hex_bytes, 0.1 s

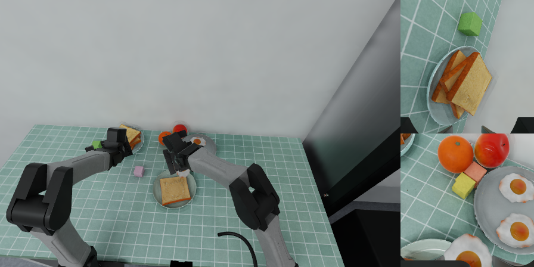R -53 770 469, -15 81 57, 93 -8 37, 69. L -301 728 565, -33 64 70, -27 -77 58, 40. Camera 828, 2 76 65, 100 -3 0

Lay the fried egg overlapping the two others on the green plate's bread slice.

7A278C7AC81D7EA7DF198800800800800800800738
